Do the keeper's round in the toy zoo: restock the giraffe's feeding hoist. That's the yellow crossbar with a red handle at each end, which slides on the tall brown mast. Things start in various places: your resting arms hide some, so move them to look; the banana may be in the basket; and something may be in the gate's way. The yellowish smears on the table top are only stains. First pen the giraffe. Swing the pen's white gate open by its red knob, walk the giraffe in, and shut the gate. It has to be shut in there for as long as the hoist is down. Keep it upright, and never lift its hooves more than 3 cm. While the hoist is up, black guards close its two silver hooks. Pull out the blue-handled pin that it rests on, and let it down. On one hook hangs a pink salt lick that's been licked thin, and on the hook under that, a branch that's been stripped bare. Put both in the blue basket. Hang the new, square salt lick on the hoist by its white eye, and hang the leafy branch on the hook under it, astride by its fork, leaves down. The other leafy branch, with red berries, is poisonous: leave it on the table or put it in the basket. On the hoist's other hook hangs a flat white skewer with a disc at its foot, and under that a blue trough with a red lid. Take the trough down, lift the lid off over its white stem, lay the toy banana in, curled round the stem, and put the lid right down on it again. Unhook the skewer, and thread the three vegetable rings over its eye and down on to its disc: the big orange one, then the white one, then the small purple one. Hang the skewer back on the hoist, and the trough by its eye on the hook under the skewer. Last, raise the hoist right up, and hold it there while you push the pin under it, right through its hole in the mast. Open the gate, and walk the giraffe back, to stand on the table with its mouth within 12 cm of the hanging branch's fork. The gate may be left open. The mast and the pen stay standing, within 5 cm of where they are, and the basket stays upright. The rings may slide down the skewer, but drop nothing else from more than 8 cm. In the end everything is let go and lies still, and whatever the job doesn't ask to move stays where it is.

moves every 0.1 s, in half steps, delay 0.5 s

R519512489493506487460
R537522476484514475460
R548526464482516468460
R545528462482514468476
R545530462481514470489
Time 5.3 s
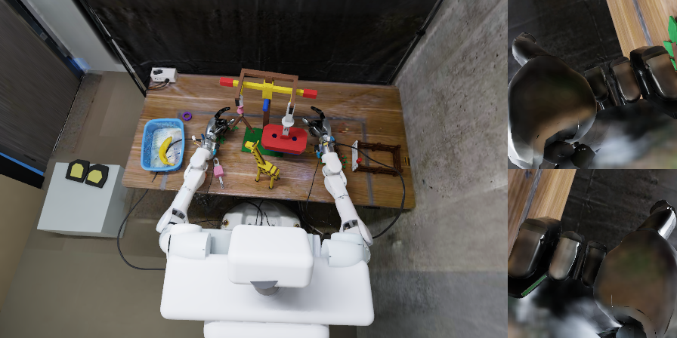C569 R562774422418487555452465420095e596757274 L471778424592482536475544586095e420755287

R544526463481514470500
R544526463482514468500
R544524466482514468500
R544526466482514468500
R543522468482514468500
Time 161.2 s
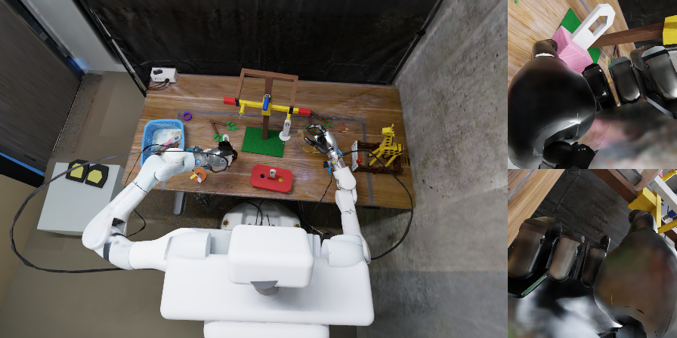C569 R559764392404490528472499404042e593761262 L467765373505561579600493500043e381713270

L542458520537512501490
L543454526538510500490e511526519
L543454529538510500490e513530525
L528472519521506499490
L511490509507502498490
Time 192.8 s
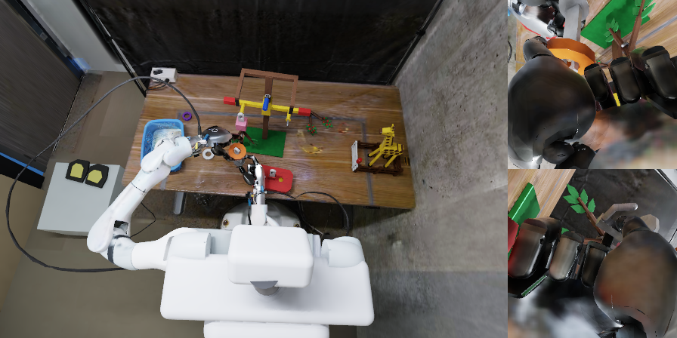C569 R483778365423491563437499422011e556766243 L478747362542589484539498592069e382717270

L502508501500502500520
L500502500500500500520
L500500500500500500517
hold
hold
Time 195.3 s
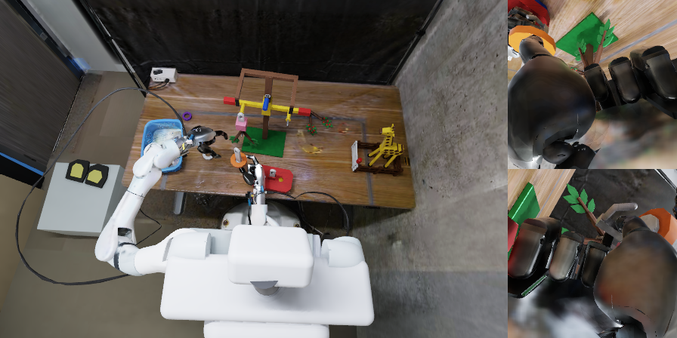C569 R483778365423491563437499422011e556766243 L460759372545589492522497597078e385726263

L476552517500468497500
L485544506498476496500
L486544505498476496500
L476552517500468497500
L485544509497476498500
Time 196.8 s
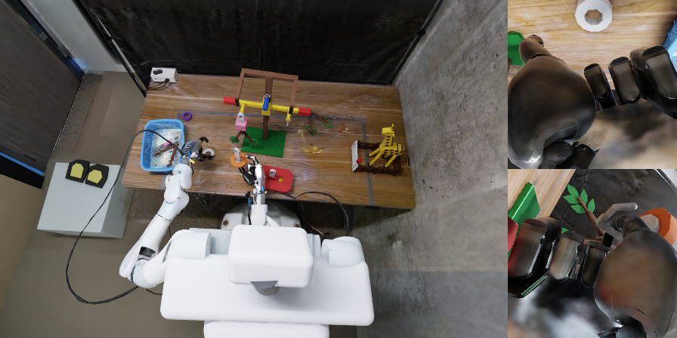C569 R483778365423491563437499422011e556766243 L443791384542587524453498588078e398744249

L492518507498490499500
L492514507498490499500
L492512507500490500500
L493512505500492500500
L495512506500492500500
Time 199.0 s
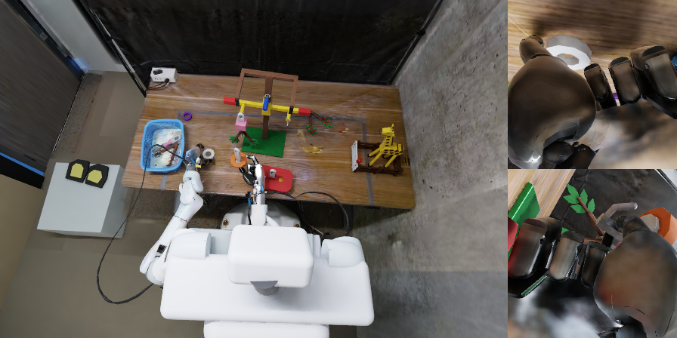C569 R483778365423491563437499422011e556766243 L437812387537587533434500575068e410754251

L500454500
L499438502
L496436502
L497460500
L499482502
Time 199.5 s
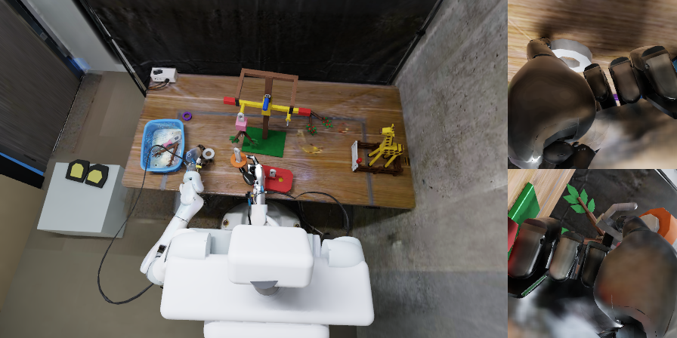C569 R483778365423491563437499422011e556766243 L437812387538587533434500575059e410754251

hold
hold
L517456488500514500490
L533410477499528502490
L536378480502536501490
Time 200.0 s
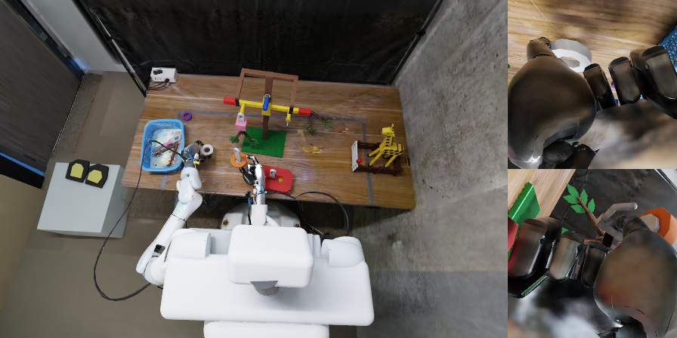C569 R483778365423491563437499422011e556766243 L437801387538586533434500575059e407752252

L533376480503536502490
L530378481502532504490
L532376479502532504490
L533374480503534502490
L532376482503532502490
L534378483503532502490
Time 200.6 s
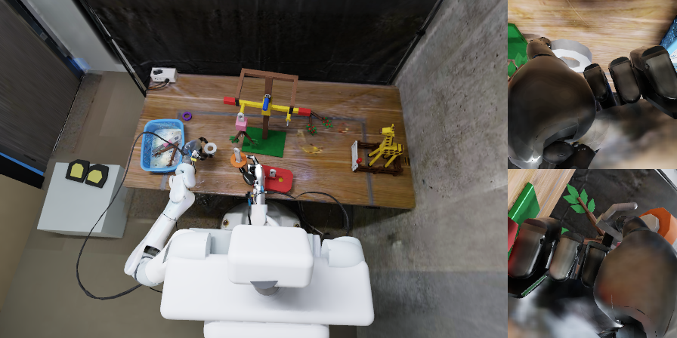C569 R483778365423491563437499422011e556766243 L444786383544587524450502586059e399745251

L539374482503536502490
L544382479505538504490
L546392480506538502490
L548422477504536501490
L543446480503530502490
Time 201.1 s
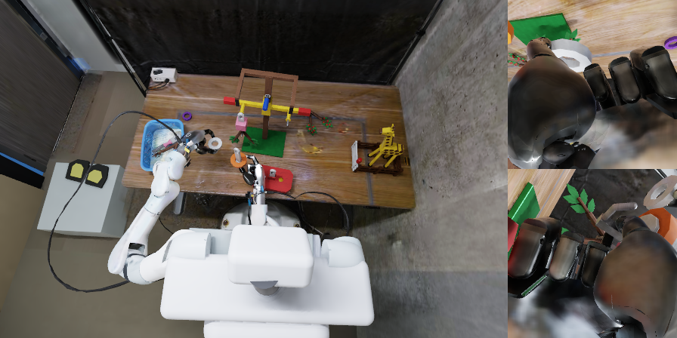C569 R483778365423491563437499422011e556766243 L454759376549587508477504597059e390735255

L539466480502524501490
L521482489502514501490
L520494490502512501490
L524500486500512500490
L525500484500512500490
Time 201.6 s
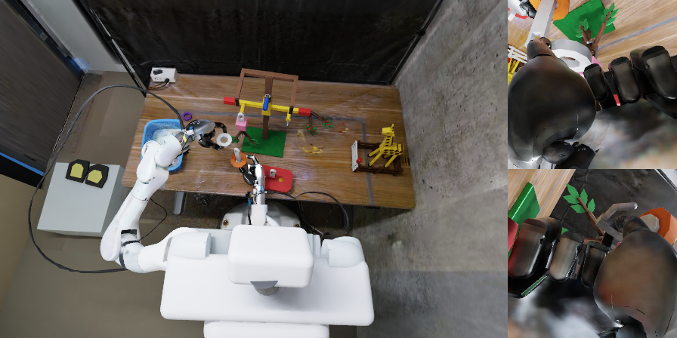C569 R483778365423491563437499422011e556766243 L467736368548587492510504599059e386728267

L520500488499510502490
L517500491499510502490
L513500493500508500490
L512500494500506500490
L513500493500506500490
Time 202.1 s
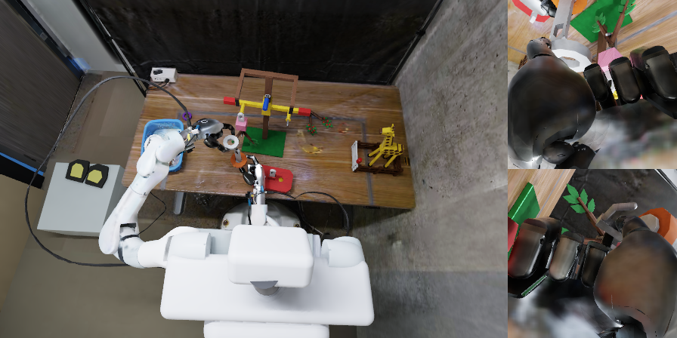C569 R483778365423491563437499422011e556766243 L474733365547587486523503597059e385725272

L513500493500508500490
L508500496
hold
hold
hold
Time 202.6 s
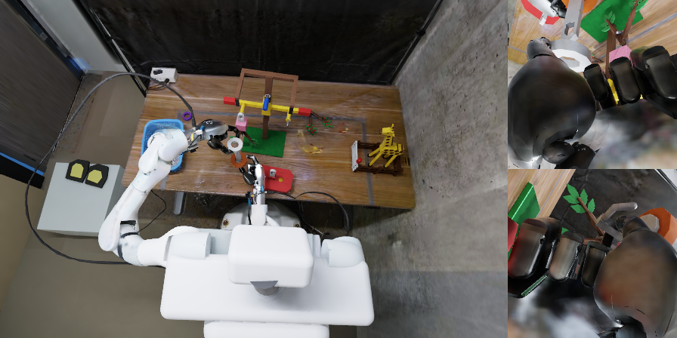C569 R483778365423491563437499422011e556766243 L477733362545587483529504596059e385724274

hold
L498508499503500500490
L494518498504500498490
L494528498
L496532499501500498490
L497534500
L501536498
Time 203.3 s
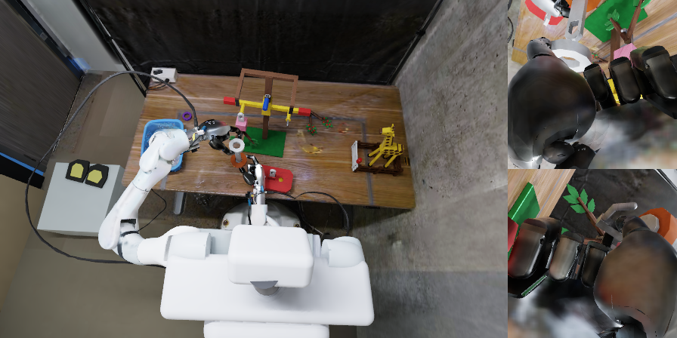C569 R483778365423491563437499422011e556766243 L479733362545587482532503595059e385724274

L501538498
L501538498
L500534497
L500528497
L501522498
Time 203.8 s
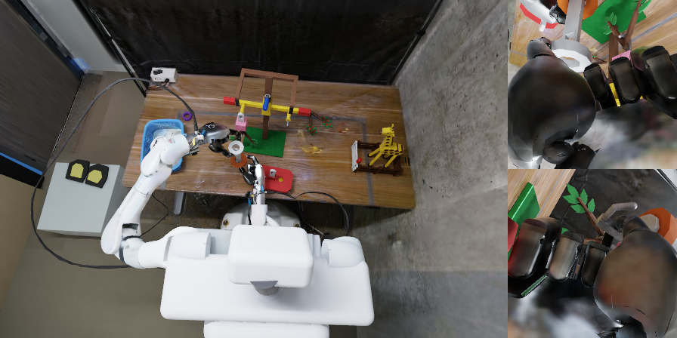C569 R483778365423491563437499422011e556766243 L478739362545588484532501595059e386728271

L501520498
L501518498
L500518500
L500518500
L500512500
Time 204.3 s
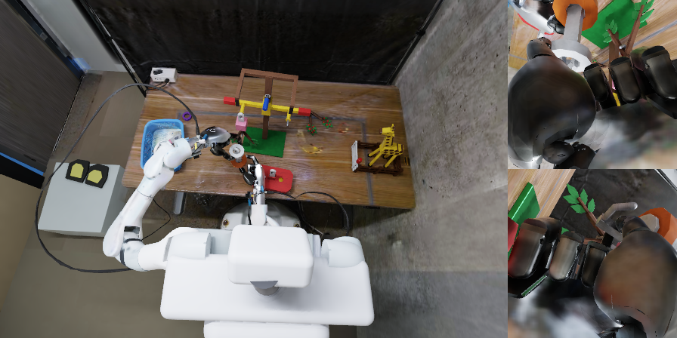C569 R483778365423491563437499422011e556766243 L478746362545588484532501595059e387730268

L501506498498500499519
L501502498500500500519
L500502500500500500516
hold
hold
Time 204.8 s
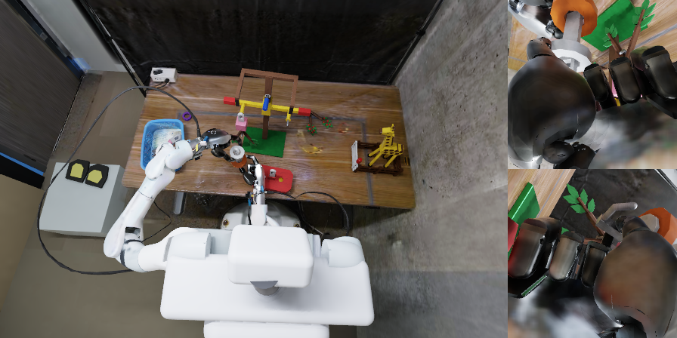C569 R483778365423491563437499422011e556766243 L478750362545588483533501595059e388730267

hold
hold
hold
hold
hold
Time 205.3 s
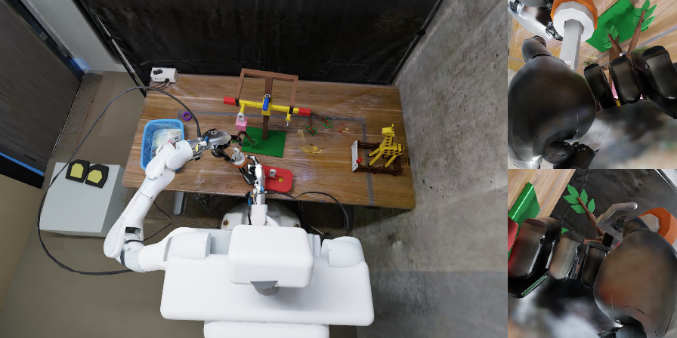C569 R483778365423491563437499422011e556766243 L478750362545587483533501595071e388730267

hold
L473500509
L444502520
L424502529
L448500521
L456508527500492503494
L453516537499490507494
L444520545501488508500
L452522551500486510500
L459528552500484510500
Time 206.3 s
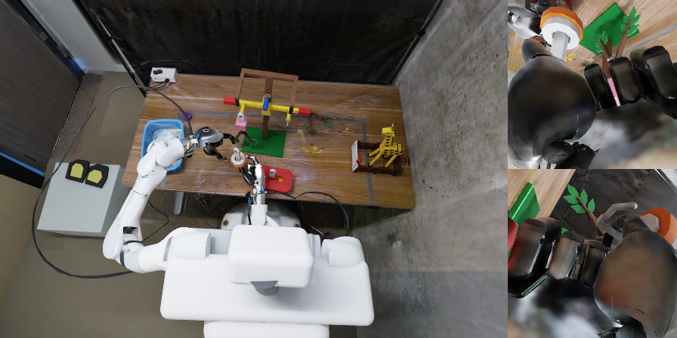C569 R483778365423491563437499422011e556766243 L469751365546587483533501594071e387730267

L461530556500484513500
L476518534499490507500
L476516534499490507500
L469524547500488510500
L461530556500484513500
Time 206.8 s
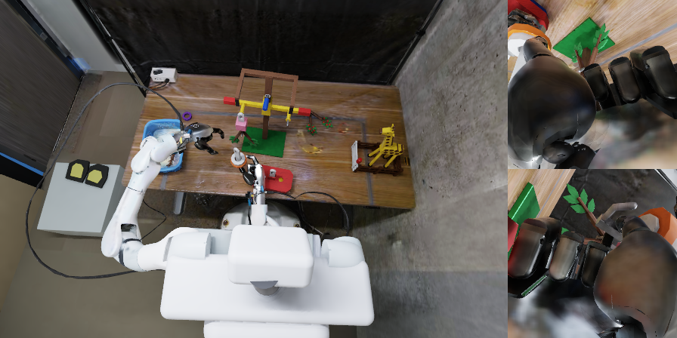C569 R483778365423491563437499422011e556766243 L457756375541590487523503597068e387728269

L476516537499490507500
L477516536499490507500
L466522547500488510500
L461528556501484511500
L476516537502490507500
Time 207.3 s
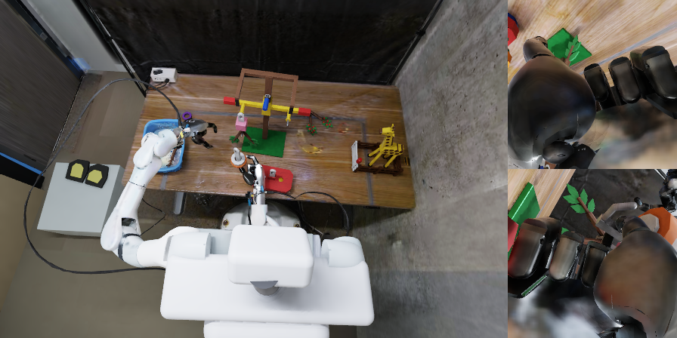C569 R483778365423491563437499422011e556766243 L449763385534594491512505599068e386727273

L479516537499490507500
L467524548500488510500
L461528556500484510500
L479516537501490506500
L480514538501490506500
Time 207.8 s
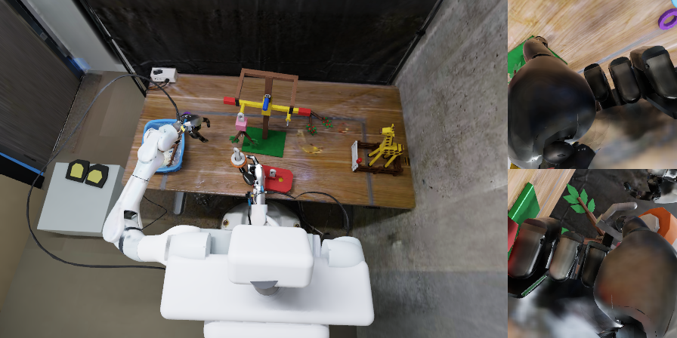C569 R483778365423491563437499422011e556766243 L441770396527596494501506600068e387726279

L469522549500486510500
L463528557499484512500
L480514538501490506500
L480514538501490506500
L467522548500486510500
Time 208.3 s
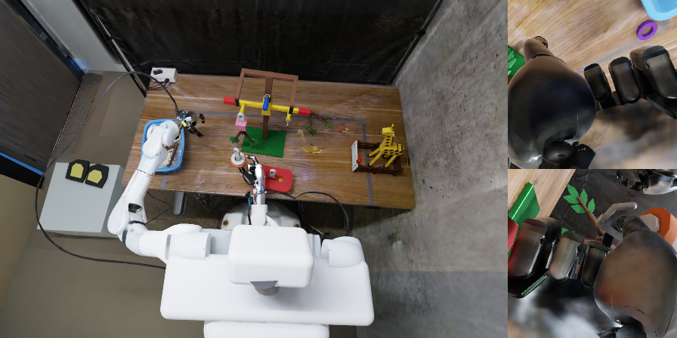C569 R483778365423491563437499422011e556766243 L434776405520598496491506599068e390727285

L464530556500484510500
L480514538501490506500
L480514538501490506500
L467520548500486510500
L463530557500484510500
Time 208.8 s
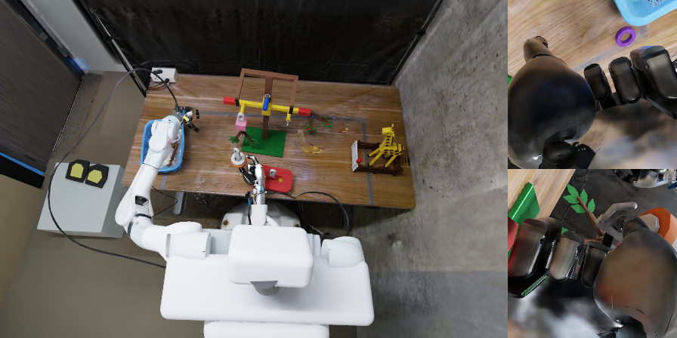C569 R483778365423491563437499422011e556766243 L426782416512599498479504598068e394729293

L479516540501490506500
L479514540501490506500
L467520548500486510500
L465526554500484510500
L479514540501490506500
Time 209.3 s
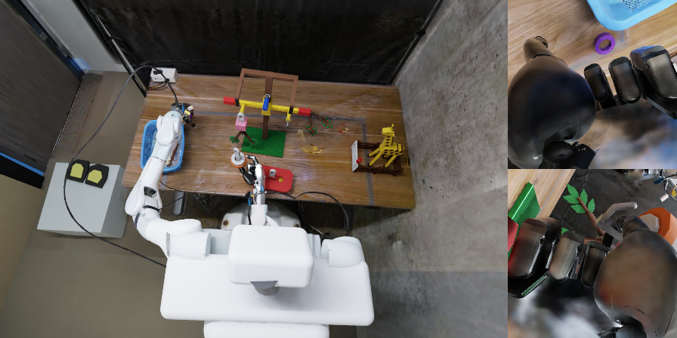C569 R483778365423491563437499422011e556766243 L418789427504600498468503595068e400731302

L483510532501492506500
L480510532501492506500
L484510530501492506500
L486506525501492506500
L490504520500494503500
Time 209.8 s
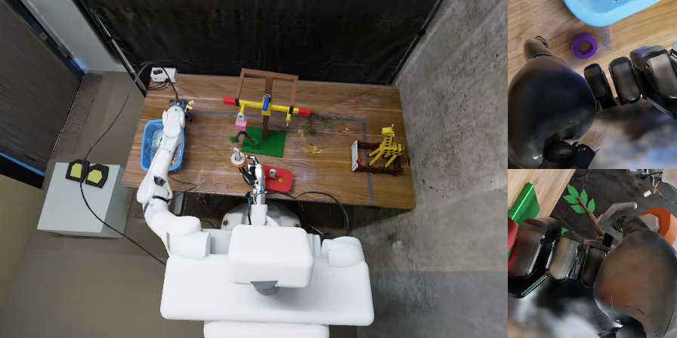C569 R483778365423491563437499422011e556766243 L411796437496600498459500591068e408731312

L491502518
L490500515500496503500
L492500514
L495502513500496503500
L492502514
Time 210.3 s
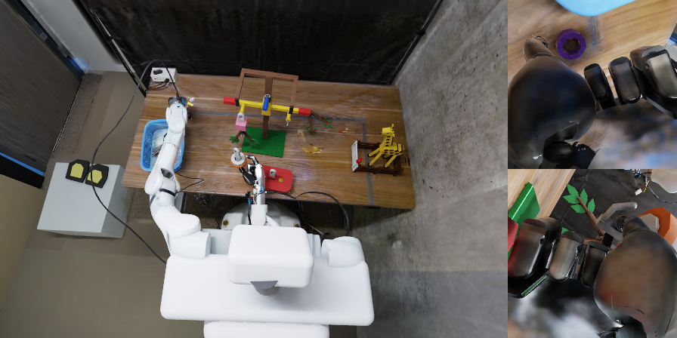C569 R483778365423491563437499422011e556766243 L407799443491600498453498588068e415729318

L496498512
L498494506
L499494504
L500494503
L500494503
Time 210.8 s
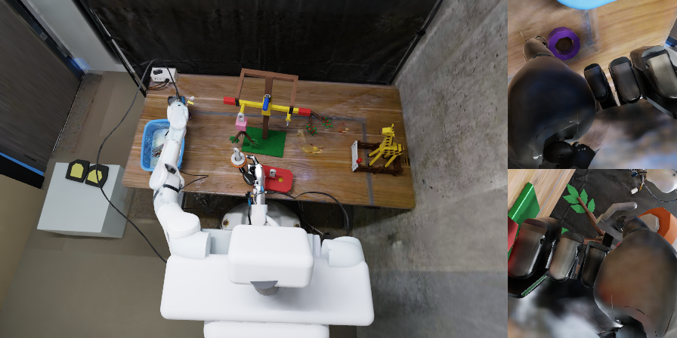C569 R483778365423491563437499422011e556766243 L404801446489599497451497587067e419728322

L500496503
L500496503
L500496503
L500496503
L500494503
L500494503
L500494503
L500494503
L500494503
L500496503
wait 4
L498522499
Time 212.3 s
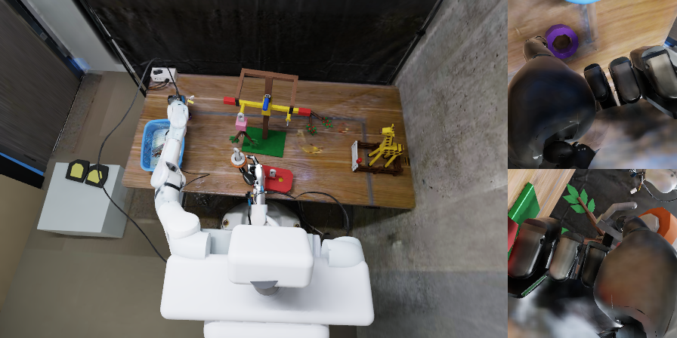C569 R483778365423491563437499422011e556766243 L404801447489599497451497587067e420727324

L497544498
L499552494
L501544496
L501530498
L500524500
L500514500500498500460
L503506500500498500460
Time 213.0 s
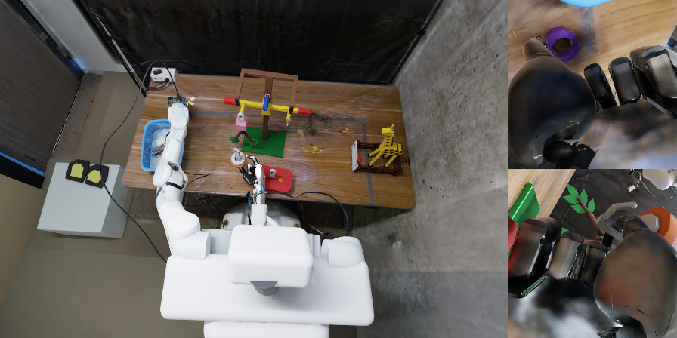C569 R483778365423491563437499422011e556766243 L403805447489599498450496587067e422727325

L500502500500500500460
L500502500500500500460
L498502499500500500460
L501480498
L501456498
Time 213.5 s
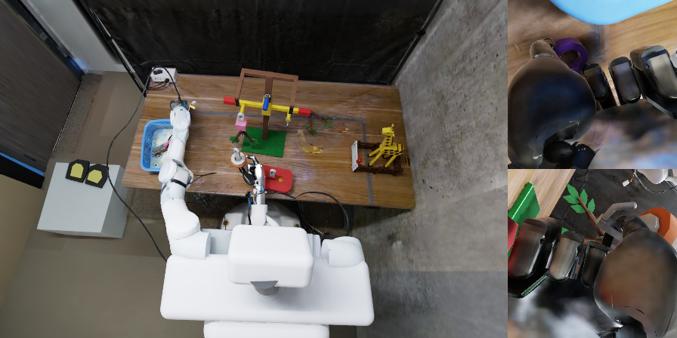C569 R483778365423491563437499422011e556766243 L404811447489599498450497586048e427726327

L499442502
L499442502
L500466500
L500488500
hold
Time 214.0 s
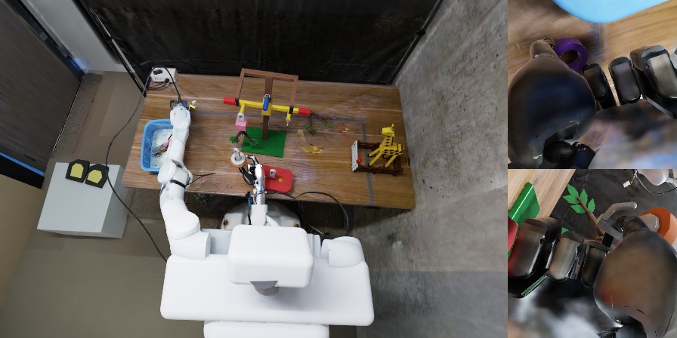C569 R483778365423491563437499422011e556766243 L404809446489599497450497586048e426726326

L497504498
hold
hold
hold
hold
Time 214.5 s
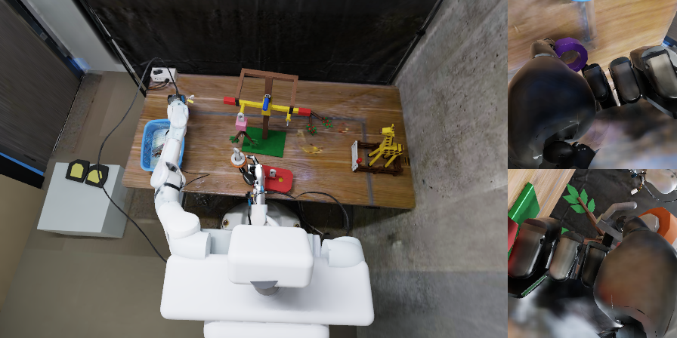C569 R483778365423491563437499422011e556766243 L404800447489599498450496587048e419727323

L524472473500510500490
L548444446499520502490
L557428433500528503490
L560432430499528502490
L557430430499528502490
L559426432499528502490
L556424432499528502490
L553424432500526503490
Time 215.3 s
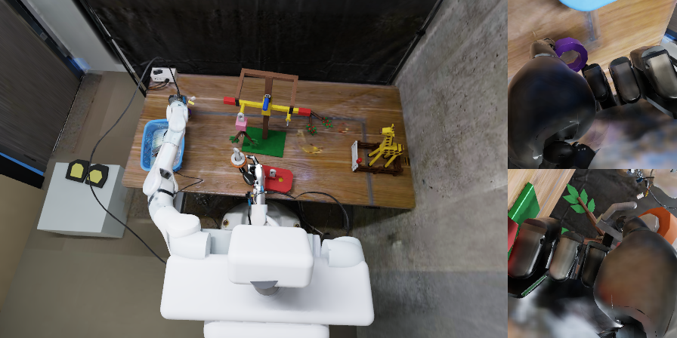C569 R483778365423491563437499422011e556766243 L409793440489599498457497590048e412729316

L552424434500526503490
L555424434499528502490
L555424434500528503490
L553424432500526503490
L557430430500526503490
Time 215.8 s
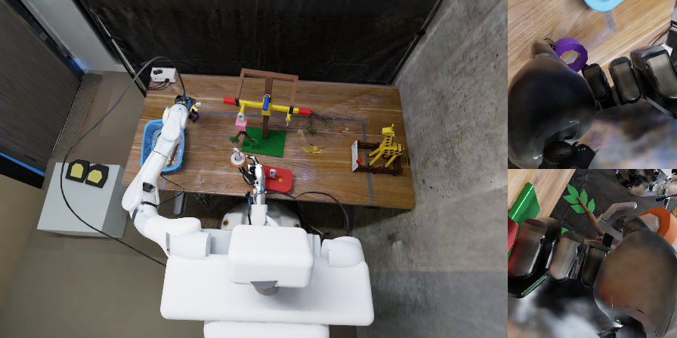C569 R483778365423491563437499422011e556766243 L423775423488599499479499598048e397726303

L559430432500526503490
L561436428500526503490
L563438430500526503490
L556450438500522503490
L549460447500518503490
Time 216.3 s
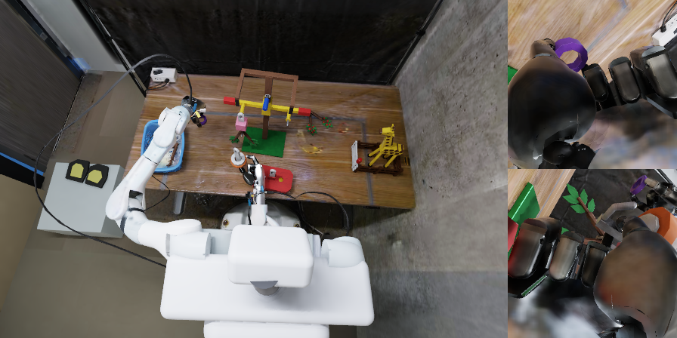C569 R483778365423491563437499422011e556766243 L437758407487599500502500600048e389719295

L547466450500516500490
L529476469502510501490
L529480469502510501490e496484499
L540480458499514502490
L551476451500516503490
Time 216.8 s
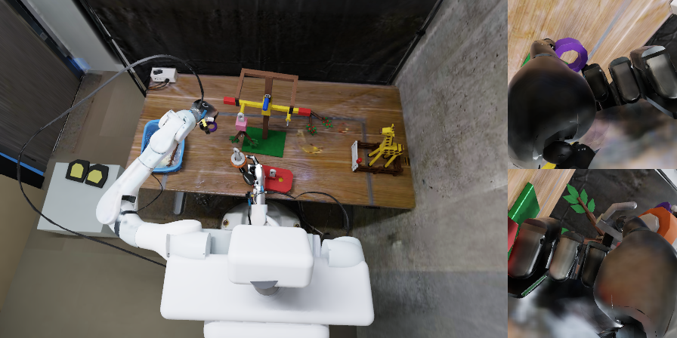C569 R483778365423491563437499422011e556766243 L452744390486599502522501597048e386713292

L552478449502516501490
L556480448500516500490
L551482451500514500490e500482510
L535486469500510500490e495476506
L524490476500508503490
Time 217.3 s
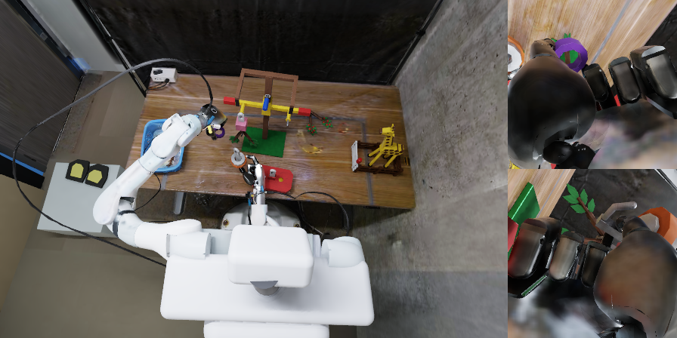C569 R483778365423491563437499422011e556766243 L461738380486599503533502594048e385710292

L524492476502508501490
L528492474500508500490
L523494477500506500490
L519494482e496480505
L517496485500504500490e496476502
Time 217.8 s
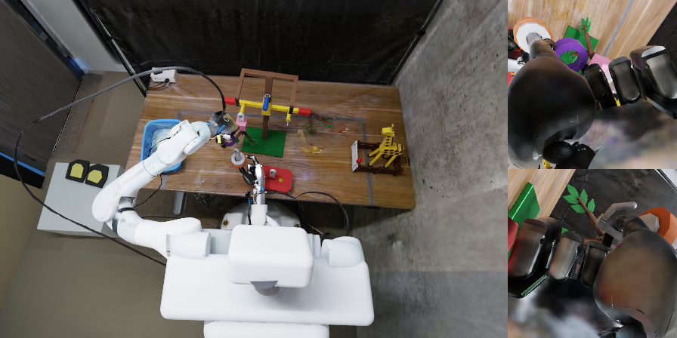C569 R483778365423491563437499422011e556766243 L472734369486599504543503590048e385708294

L510498490
L511498489499504502490
L513498487
L513496487500504500490e498488503
L509498492e497488498
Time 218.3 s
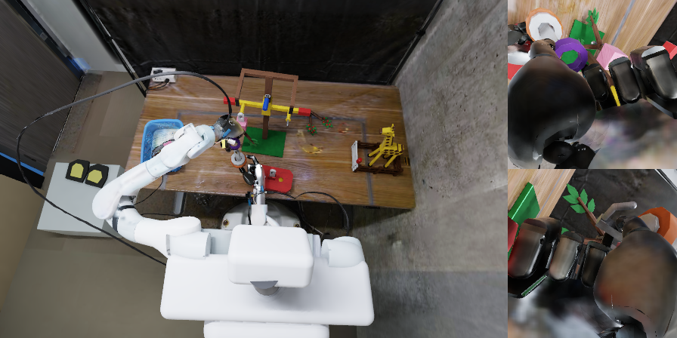C569 R483778365423491563437499422011e556766243 L477733364486599505547502588048e386707296

hold
hold
hold
L497506500499500494490
L493512499499500492490
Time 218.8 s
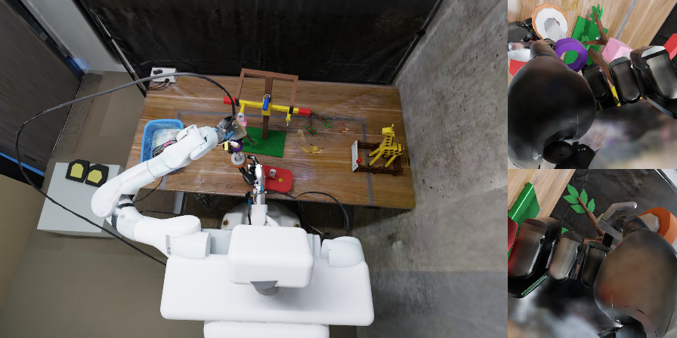C569 R483778365423491563437499422011e556766243 L480732362486599504550503587048e386705297

L487522500499500492490
L487524500499500492490
L488532499e502544478
L491538498e512566494
L506540492495500496490
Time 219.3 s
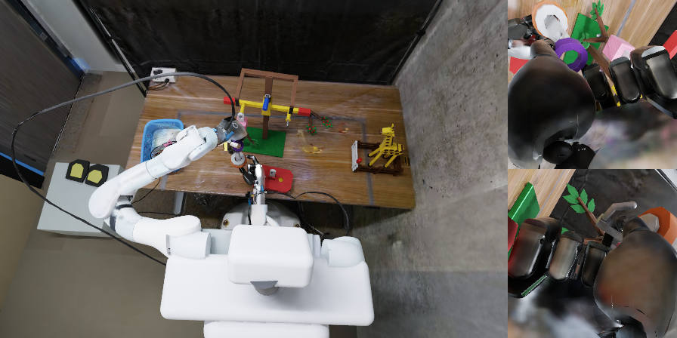C569 R483778365423491563437499422011e556766243 L480732362489599505550501586048e385704295

L504536495
L501528498
L500524497e508534496
L500522497e510536497
L502518497
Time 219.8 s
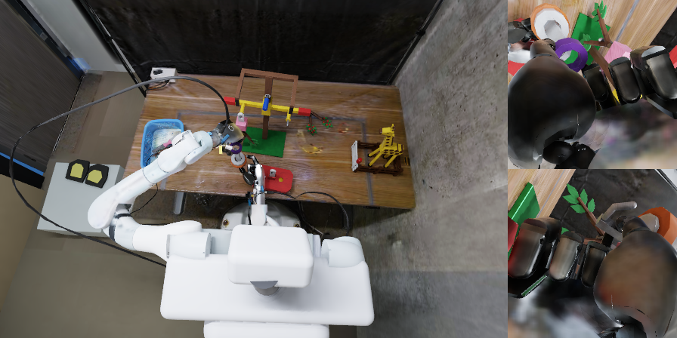C569 R483778365423491563437499422011e556766243 L478739362493600505550499587048e383709288

L500518500
L500516500
L501518498
L501514498e505518497
L500508497497500500518e506516499
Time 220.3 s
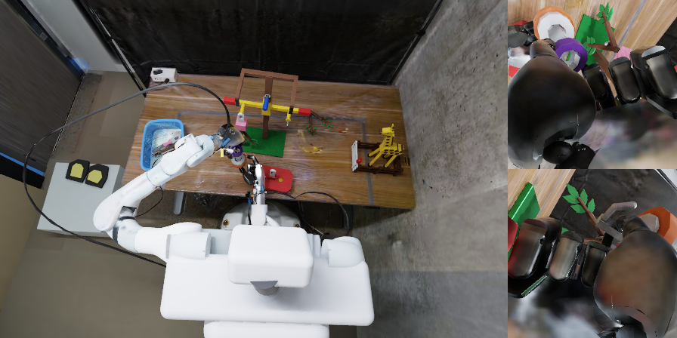C569 R483778365423491563437499422011e556766243 L479744362493600505550499586048e385714287

L501504498498500499518
L500502500500500500516
hold
hold
hold
